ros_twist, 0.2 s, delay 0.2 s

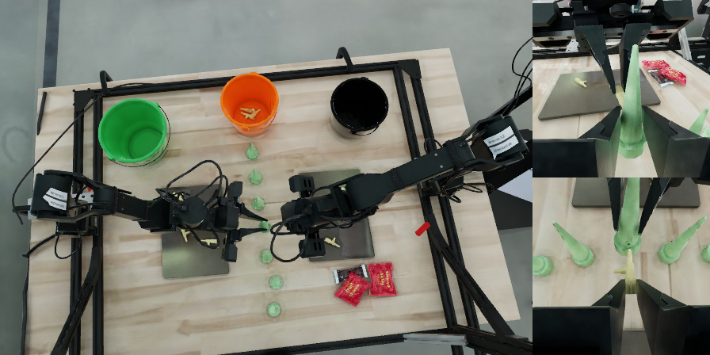R -64 -64 95, -2 59 -81, 100 2 -1, 9. L -64 -1 102, -17 -95 -27, -98 18 0, 17. Camera -194 -6 1035, 25 -2 -97, -11 -99 -1

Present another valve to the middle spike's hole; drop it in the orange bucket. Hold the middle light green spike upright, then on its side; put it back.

right_twist: {linear: {x: 0.001, y: -0.030, z: 0.037}, angular: {x: 0.00, y: 0.00, z: 0.00}}
right_gripper: {position: 0.000}
left_twist: {linear: {x: 0.000, y: 0.000, z: 0.000}, angular: {x: 0.00, y: 0.00, z: 0.00}}
left_gripper: {position: 0.000}
